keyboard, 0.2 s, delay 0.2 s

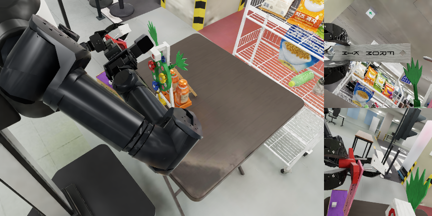R -192 614 805, -26 35 90, 52 84 -17, 21. L -171 677 1009, 90 -30 30, 42 78 -47, 37. Camera 820, 0 78 63, 100 0 0

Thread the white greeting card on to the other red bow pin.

R> x21 L> d1 f10 s20 k10 q6 l3 x37
